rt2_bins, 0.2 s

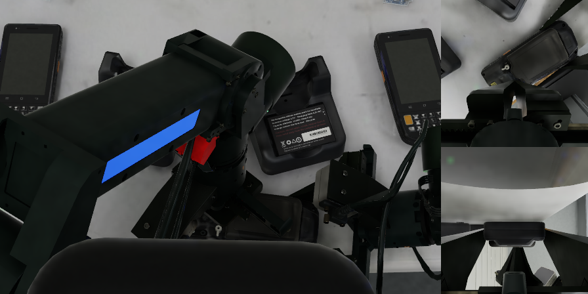R 375 -67 16, 12 89 -45, -99 13 -1, 68. L 380 17 46, 0 0 -100, -66 -75 0, 0. Camera -9 4 849, 50 1 -87, 2 -100 0

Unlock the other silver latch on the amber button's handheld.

0 128 128 128 128 128 128 172 120 129 128 128 128 128 255
